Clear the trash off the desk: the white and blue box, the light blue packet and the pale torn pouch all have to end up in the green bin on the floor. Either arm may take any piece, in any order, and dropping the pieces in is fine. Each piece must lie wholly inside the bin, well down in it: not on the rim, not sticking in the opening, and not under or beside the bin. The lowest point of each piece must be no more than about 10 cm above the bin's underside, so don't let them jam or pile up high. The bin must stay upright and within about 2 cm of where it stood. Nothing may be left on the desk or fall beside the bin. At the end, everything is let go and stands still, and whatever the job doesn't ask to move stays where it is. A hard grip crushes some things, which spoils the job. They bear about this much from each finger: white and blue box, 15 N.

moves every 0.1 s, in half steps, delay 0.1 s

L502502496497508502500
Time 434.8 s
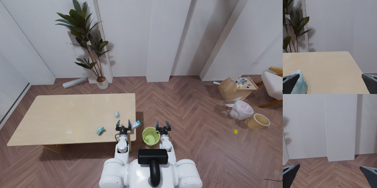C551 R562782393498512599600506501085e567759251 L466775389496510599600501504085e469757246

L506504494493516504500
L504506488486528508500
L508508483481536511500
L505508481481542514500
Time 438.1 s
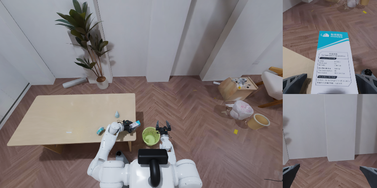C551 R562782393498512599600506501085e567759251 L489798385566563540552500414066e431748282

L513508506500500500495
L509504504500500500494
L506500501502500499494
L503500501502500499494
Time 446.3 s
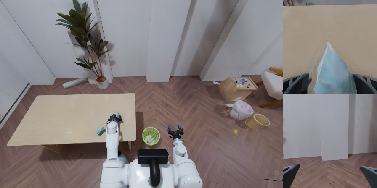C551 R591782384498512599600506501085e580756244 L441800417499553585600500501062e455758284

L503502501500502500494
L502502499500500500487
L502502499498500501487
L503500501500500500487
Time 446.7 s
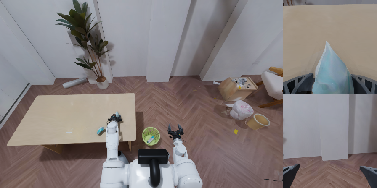C551 R591782384498512599600506501085e580756244 L441801417500553585600499501048e455758285

L503500501500500500487
L502500499500500500487
L502502499500500500494
L502502499500500500494
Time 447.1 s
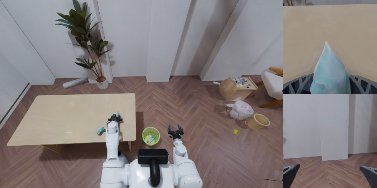C551 R591782384498512599600506501085e580756244 L441801417500553585600500501043e455758285

L500500500500500500494
L500500500500500500504
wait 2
L509480499500502500500
L521460499500506500500
L558442499503516501500
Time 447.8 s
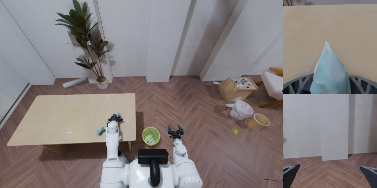C551 R591782384498512599600506501085e580756244 L442799417500553585600499500043e455758284

L588440495503524501500
L617450492503530501500
L629460492503532501500
L639474490500534500500
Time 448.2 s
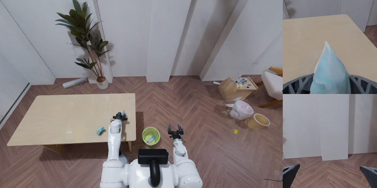C551 R591782384498512599600506501085e580756244 L461789416515552584598499483043e456758283

L641482489500534500500
L642486490503534501500
L642490490503534501500
L642494490502534499500
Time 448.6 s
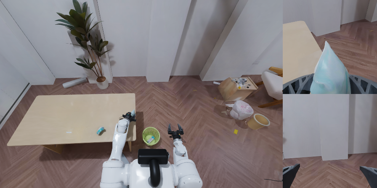C551 R591782384498512599600506501085e580756244 L490786413534552578592500460043e457758285

L640498492502532499500
L642502490502532499500
L642502490502534499500
L626504491500530500500
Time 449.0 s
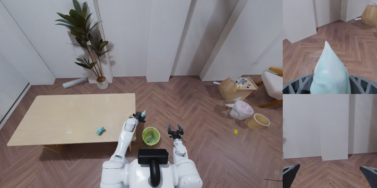C551 R591782384498512599600506501085e580756244 L518786411552551569580500440043e462757291

L611504493500526500500
L580502496502520499500
L553502498503514501500
L523502500501506502500
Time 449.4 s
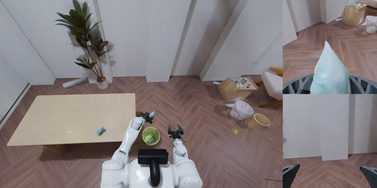C551 R591782384498512599600506501085e580756244 L537786409563550560569500428043e467755298

L510500501
hold
hold
hold
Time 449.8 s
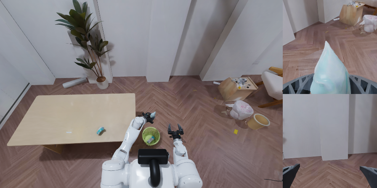C551 R591782384498512599600506501085e580756244 L540787409564550559567500426043e467754299

hold
L500498500500500500530
L500500500500500500530
L500500500500500500520
hold
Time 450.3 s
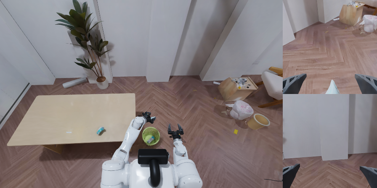C551 R591782384498512599600506501085e580756244 L540787409564550559567500426070e467754299

hold
hold
hold
L480498491499498503514
